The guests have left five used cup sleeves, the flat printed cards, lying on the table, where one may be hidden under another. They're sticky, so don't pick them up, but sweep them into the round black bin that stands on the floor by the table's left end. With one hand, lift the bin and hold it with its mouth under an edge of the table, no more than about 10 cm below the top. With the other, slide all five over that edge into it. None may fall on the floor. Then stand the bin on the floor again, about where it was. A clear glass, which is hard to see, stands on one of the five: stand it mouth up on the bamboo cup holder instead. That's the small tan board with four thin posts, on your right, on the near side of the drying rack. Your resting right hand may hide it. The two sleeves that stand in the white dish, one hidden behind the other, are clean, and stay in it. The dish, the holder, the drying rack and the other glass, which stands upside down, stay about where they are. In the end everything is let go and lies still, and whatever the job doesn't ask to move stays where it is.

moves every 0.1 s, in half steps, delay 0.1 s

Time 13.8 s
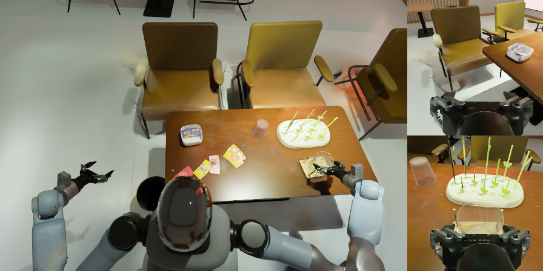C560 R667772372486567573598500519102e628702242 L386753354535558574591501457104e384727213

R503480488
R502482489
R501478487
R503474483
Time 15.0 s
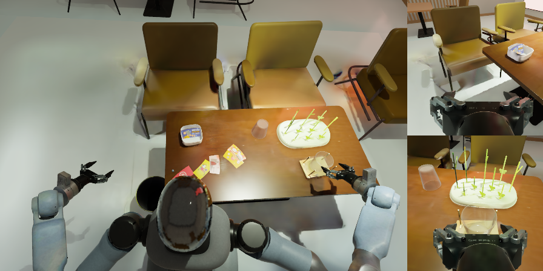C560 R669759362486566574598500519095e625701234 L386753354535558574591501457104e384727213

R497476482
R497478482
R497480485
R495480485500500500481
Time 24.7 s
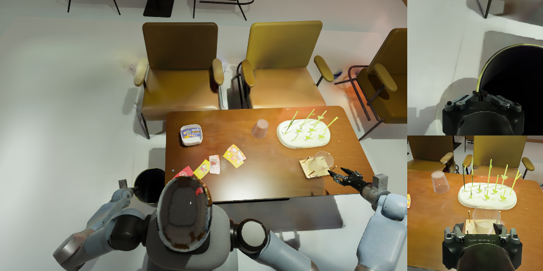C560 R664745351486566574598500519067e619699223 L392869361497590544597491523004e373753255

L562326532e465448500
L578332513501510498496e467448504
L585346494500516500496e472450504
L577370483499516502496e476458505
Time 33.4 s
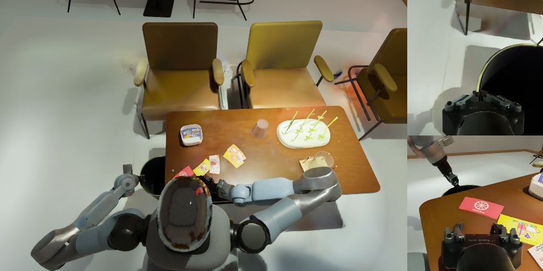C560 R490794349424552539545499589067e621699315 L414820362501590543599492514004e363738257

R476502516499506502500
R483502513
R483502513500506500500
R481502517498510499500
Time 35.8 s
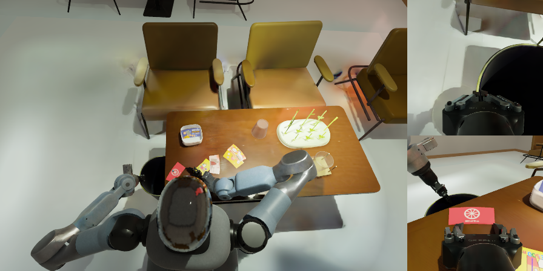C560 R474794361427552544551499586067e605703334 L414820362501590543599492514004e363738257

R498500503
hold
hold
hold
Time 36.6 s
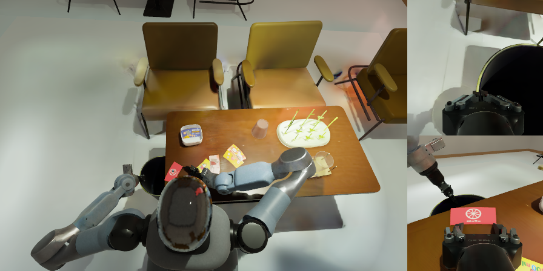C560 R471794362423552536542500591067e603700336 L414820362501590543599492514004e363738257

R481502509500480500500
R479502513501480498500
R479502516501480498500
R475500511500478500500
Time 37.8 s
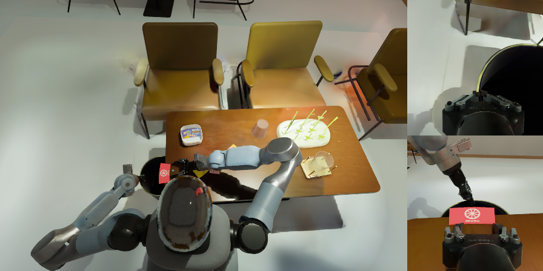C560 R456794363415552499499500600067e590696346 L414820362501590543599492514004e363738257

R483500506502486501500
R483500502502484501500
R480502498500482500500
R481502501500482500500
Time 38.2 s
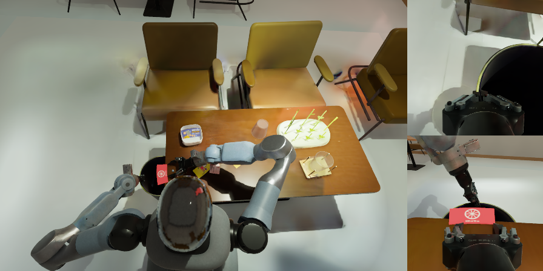C560 R453794363415552489487500599067e584696349 L414820362501590543599492514004e363738257

R478500499502480501500
R473500498502476501500
R476502497500480500500
R478500501501490498500
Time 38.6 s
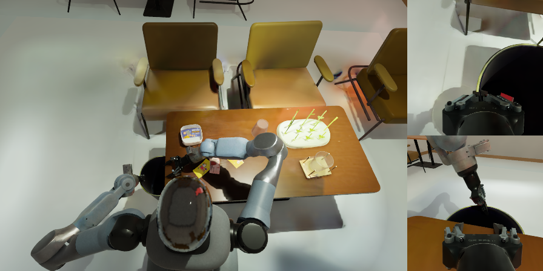C560 R448794361418552476471500596067e577697352 L414820362501590543599492514004e363738257

R479500497
R477500491e496520502
R486486496e509514496
R497474501
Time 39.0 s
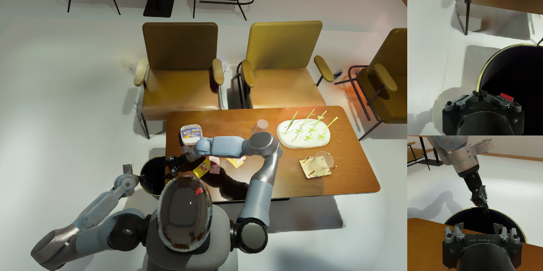C560 R444794360420553473469500595067e573699353 L414820362501590543599492514004e363738257

R502476501
R504476500
R511474502
R513470505
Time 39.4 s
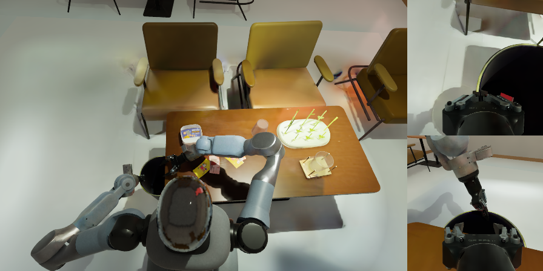C560 R445790361419553473469500595067e575698352 L414820362501590543599492514004e363738257

R511470504e524494491
R509476501e518498492
R503486499
R499496497
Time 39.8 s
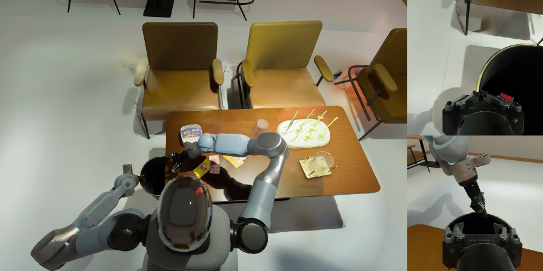C560 R447785362419553474469500595067e579696351 L414820362501590543599492514004e363738257

hold
hold
R512498507e512502495
R548496526501504503500e538504483
R597498552500510504500e574504465
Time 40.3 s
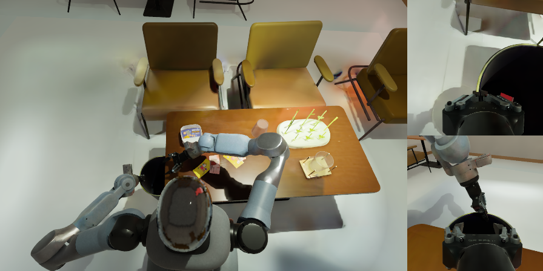C560 R449785362419553473469500595067e581696349 L414820362501590543599492514004e363738257

R645502564501514503500e600506445
R682506565502516501500e616506424
R708508552502516501500e620508406
R720512532500518500500e615510391
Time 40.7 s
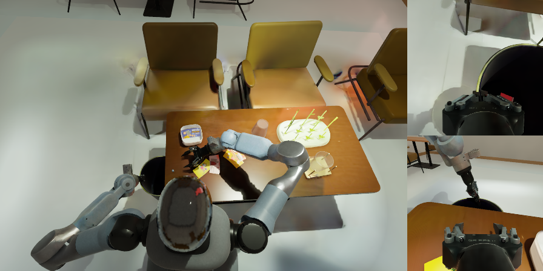C560 R480785374416551481477498597067e600697337 L414820362501590543599492514004e363738257

R718516507500518500500e604510382
R702518484498516499500e587510384
R672520471498512499500e566510395
R629516469499510497500e547508416
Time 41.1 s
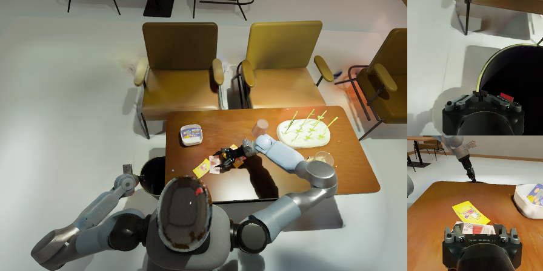C560 R522788374415551490487499599067e620698316 L414820362501590543599492514004e363738257

R578510478499506497500e526504448
R527502490e509502480
R504498498
R500500500
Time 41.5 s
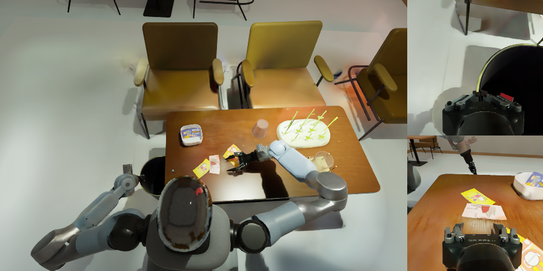C560 R536790371415553492491500600067e625699306 L414820362501590543599492514004e363738257

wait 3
R494508499
R486518496500502500500
R482520494
R483520490
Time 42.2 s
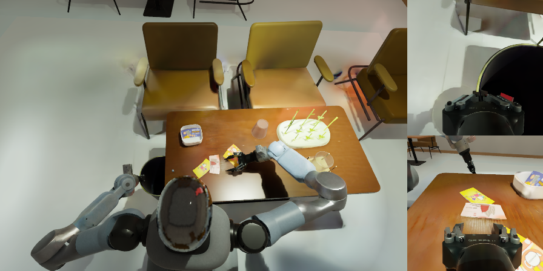C560 R535791371415553494492499600067e625700306 L414820362501590543599492514004e363738257

R478512494
R471506494
R477502496
R478502494
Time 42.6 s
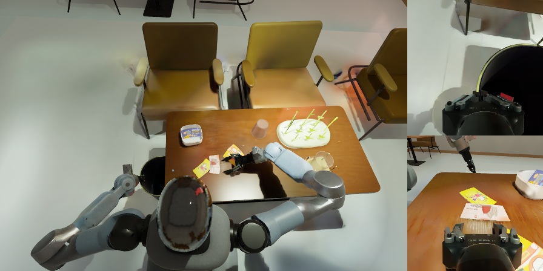C560 R531793370415552493492499600067e624700308 L414820362501590543599492514004e363738257

R473502495
R466500494
R471502494
R473502495
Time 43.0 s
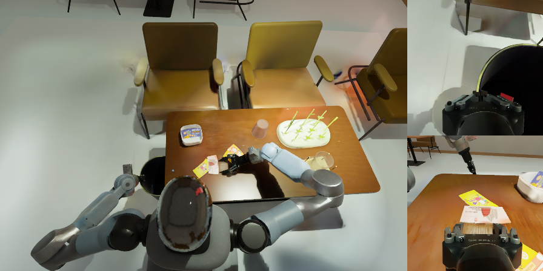C560 R526794369415552493492499600067e624701309 L414820362501590543599492514004e363738257

R470502496
R467502492
R467502492
R467502492
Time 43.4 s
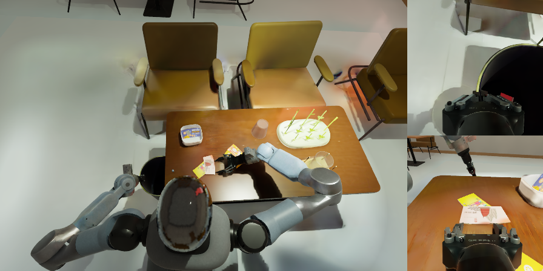C560 R520794369415552494492499600067e623701311 L414820362501590543599492514004e363738257

R478502494
R478502494
R474502496
R469502493
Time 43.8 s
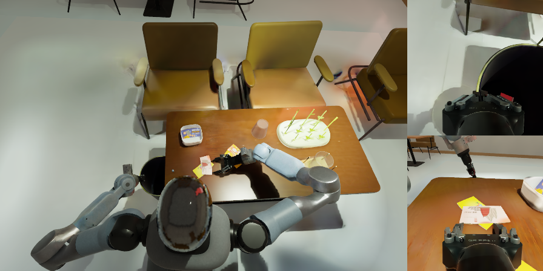C560 R515794369415552494492499600067e622701313 L414820362501590543599492514004e363738257

R469502493
R467502492
R478502494
R478502494
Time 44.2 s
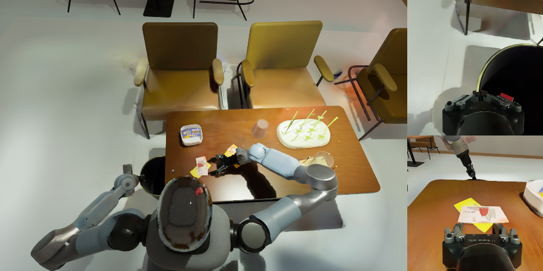C560 R510794368415552494492499600067e620701315 L414820362501590543599492514004e363738257

R474502496
R467502492
R469502493
R467502492
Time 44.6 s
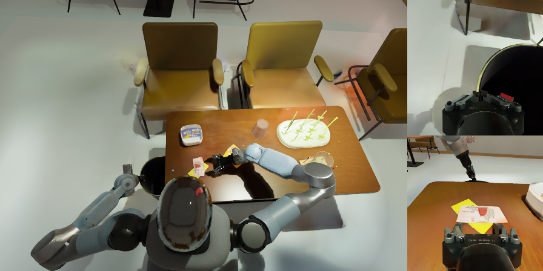C560 R505794368415552494492499600067e619701318 L414820362501590543599492514004e363738257

R478502494
R478502494
R476502497
R471502494
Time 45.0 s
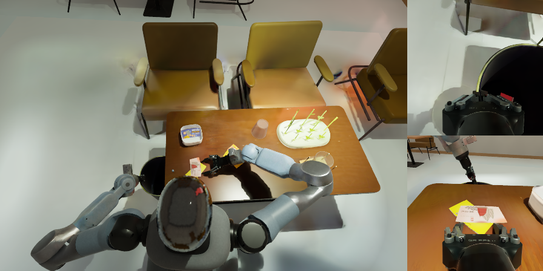C560 R500794368415552494492499600067e617702320 L414820362501590543599492514004e363738257

R474502494
R476502493
R479502492
R483502493
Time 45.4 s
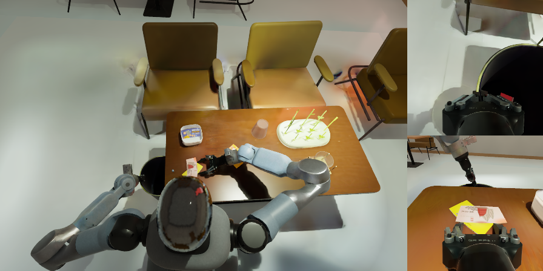C560 R495793367415552494492499600067e616702322 L414820362501590543599492514004e363738257

R485502494
R484504495
R484504495
R485504494
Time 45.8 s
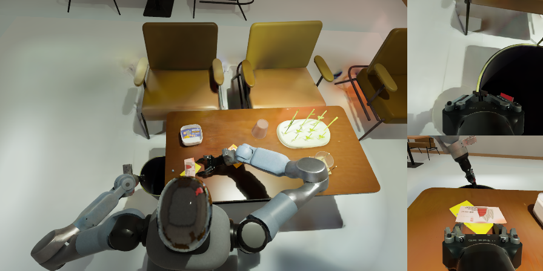C560 R492793367415552494492499600067e615702324 L414820362501590543599492514004e363738257

R487502495
R488502493
R490504494
R489504496
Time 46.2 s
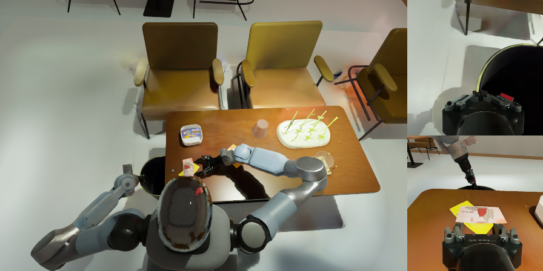C560 R490793367415552494492499600067e614702325 L414820362501590543599492514004e363738257

R489502496
R489504496
R489504496
R489502496
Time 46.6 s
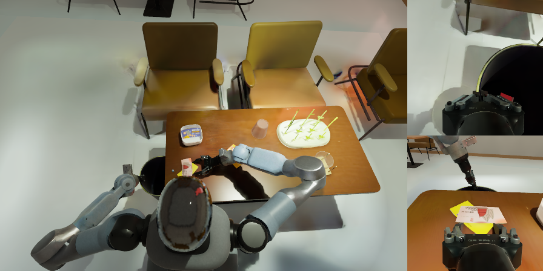C560 R488793367415552494492499600067e613703326 L414820362501590543599492514004e363738257

R490502494
R490504494
R490504494
R493502496
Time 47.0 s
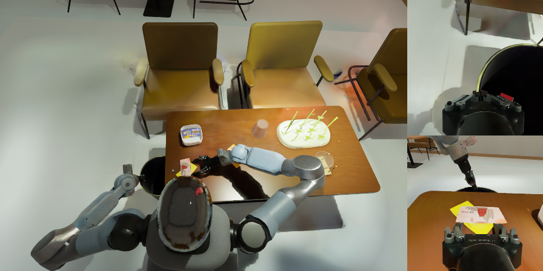C560 R486793366415552494492499600067e612703327 L414820362501590543599492514004e363738257

R498502496
R499502497
R499502497
R499502497
R499502497
R499502497
R499502497
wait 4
R488502497
R477502496
R481502496
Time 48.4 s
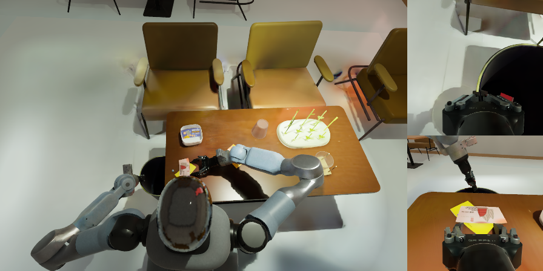C560 R484793366415552493492499600067e611703328 L414820362501590543599492514004e363738257

R480502498
R475502499
R472502497
R476502497
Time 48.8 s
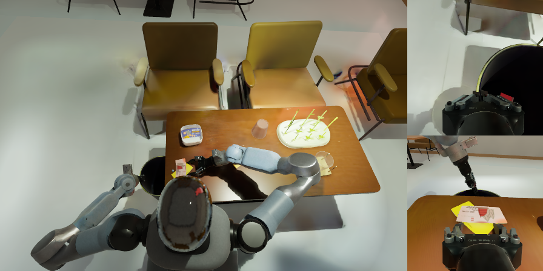C560 R479793365415552493491499600067e609704330 L414820362501590543599492514004e363738257

R476502497
R473502498
R472502497
R472502497
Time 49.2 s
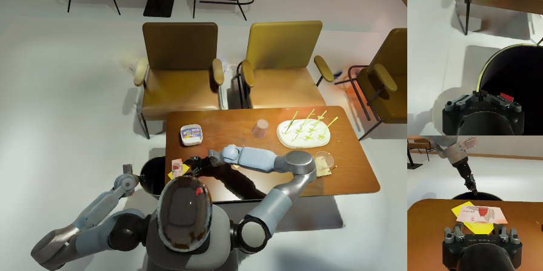C560 R474793365415552493492499600067e606704333 L414820362501590543599492514004e363738257

R472502497
R482502499e484494516
R482504499e482492515
R479504500
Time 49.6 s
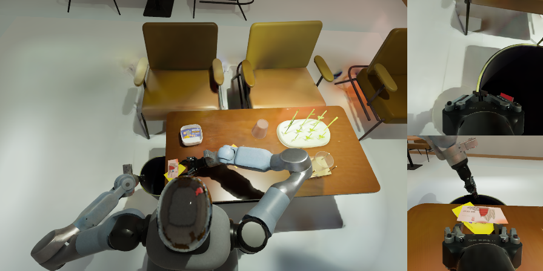C560 R469793364415552493492500600067e603705336 L414820362501590543599492514004e363738257

R473502498
R474502501
R472502500
R483504502
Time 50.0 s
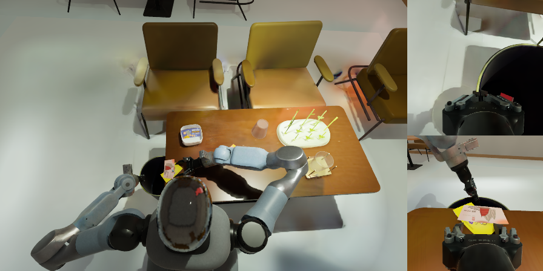C560 R463793363415552493491499600067e599705339 L414820362501590543599492514004e363738257

R483504502
R477502503
R471502502
R473502503e474494517
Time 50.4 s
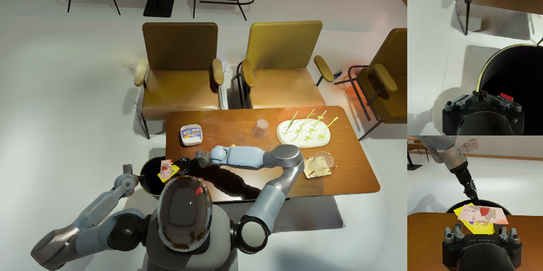C560 R459793363415552493491499600067e596705342 L414820362501590543599492514004e363738257

R473504503e473494519
R485504503
R485502503
R479502504
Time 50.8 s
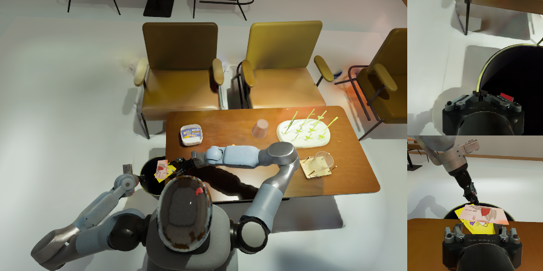C560 R454793362415552493491500600067e591705345 L414820362501590543599492514004e363738257

R473502503
R473502503
R473502503
R482502503
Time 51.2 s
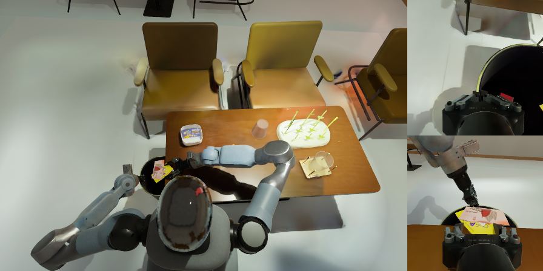C560 R448794362415552492491500600067e588706347 L414820362501590543599492514004e363738257

R495486509e493482505
R503472511e503474499
R503474511
R511478509
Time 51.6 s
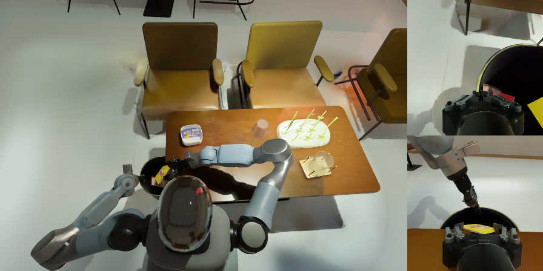C560 R447792361416553492491500600067e587704347 L414820362501590543599492514004e363738257

R522480510
R528478512
R527480509
R517484510
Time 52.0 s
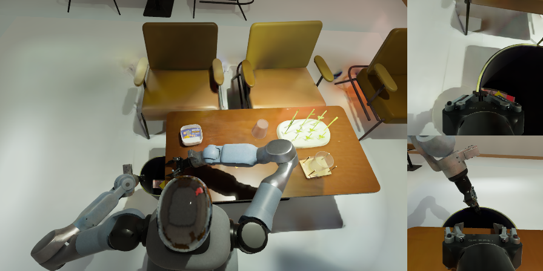C560 R451790362416553492491500600067e590702346 L414820362501590543599492514004e363738257

R516484509
R520484509
R523484511
R520484509
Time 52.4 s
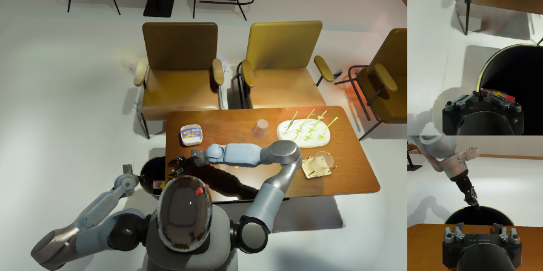C560 R455788362416553492491500600067e593700344 L414820362501590543599492514004e363738257

R518484508
R517486510
R515488511
R513478510
